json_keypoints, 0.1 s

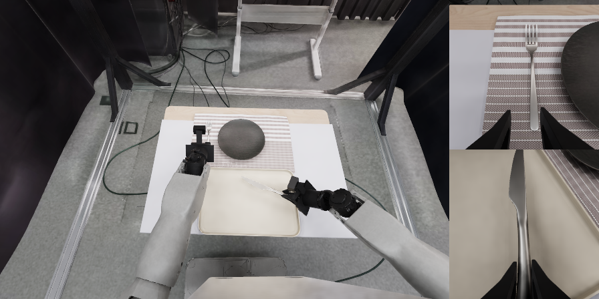R 383 -166 76, 34 61 -72, 88 -47 2, 14. L 582 143 89, 73 -3 -68, -3 -100 0, 27. Base. Head 0 64. Camera 161 59 875, 46 -1 -89, -1 -100 0
{"right": {"points": [342.8, -238.6, 162.0, 368.5, -157.9, 75.3, 398.3, -173.8, 75.9]}, "left": {"points": [494.2, 146.1, 170.2, 581.4, 119.5, 88.8, 583.1, 166.5, 88.8]}, "base": [0.0, 0.0, 0.000], "head": [0.000, 1.117]}

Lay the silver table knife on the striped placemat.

{"right": {"points": [367.4, -233.8, 167.3, 415.9, -164.3, 81.7, 431.2, -177.1, 82.4]}, "left": {"points": [480.5, 158.3, 181.1, 570.3, 131.2, 102.4, 572.0, 179.5, 102.5]}}
